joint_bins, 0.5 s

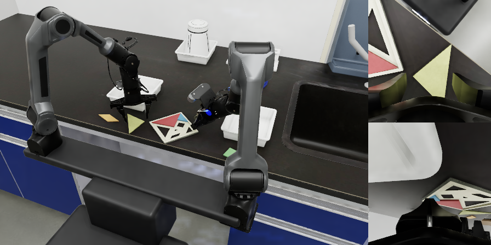R joints 21 114 -46 -74 -34 26, 330 -63 42, 29 66 -69, -95 29 -12, 0. L joints -29 105 -54 -2 43 -65, 258 149 36, -2 -4 -100, -61 79 -2, 70. Camera -515 -365 730, 72 30 -62, 39 -92 0

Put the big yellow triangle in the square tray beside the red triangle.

114 145 118 105 99 139 0 126 130 127 133 129 128 209
